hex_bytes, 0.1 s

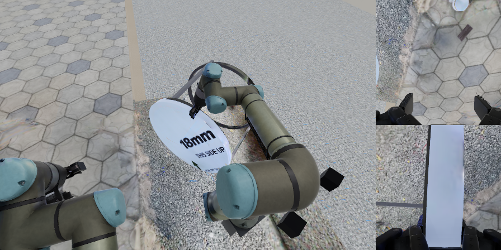R 38 739 681, -20 97 14, -54 1 -84, 47. L -408 594 260, -27 88 39, -84 -2 -55, 88. Camera 1321, 0 77 63, 100 0 0

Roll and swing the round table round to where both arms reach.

7F58038087FE813802EDA800800800800800800000
